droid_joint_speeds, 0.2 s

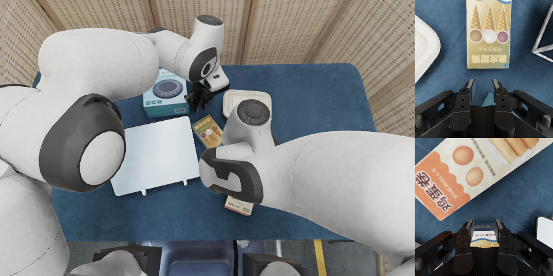R joints 10 3 15 -154 8 161 114, 391 -73 78, 5 8 -100, -62 78 3, 34. L joints -5 36 -18 -98 12 119 67, 569 35 75, -22 9 -97, -61 76 21, 28. Camera 137 -19 826, 38 2 -92, 6 -100 0

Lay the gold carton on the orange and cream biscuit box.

[0.00, 0.01, 0.00, 0.00, 0.00, 0.00, 0.00, 0.61, 0.00, 0.00, 0.00, 0.00, 0.00, 0.00, 0.00, 0.67]
